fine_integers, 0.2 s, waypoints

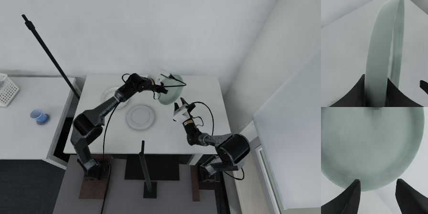R 317 -151 199, 96 29 -4, 22 -65 73, 39. L 372 -51 264, 50 -45 -74, -60 -79 7, 13. Camera -190 -47 964, 53 0 -85, 2 -100 1
31747,-15096,19903,17275,10748,18933,3930,37224,-5123,26400,25580,-8223,9458,1277

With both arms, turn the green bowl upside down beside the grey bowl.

32812,-18176,19605,17559,9973,18516,4032,36378,-5687,26734,25035,-9495,9994,0
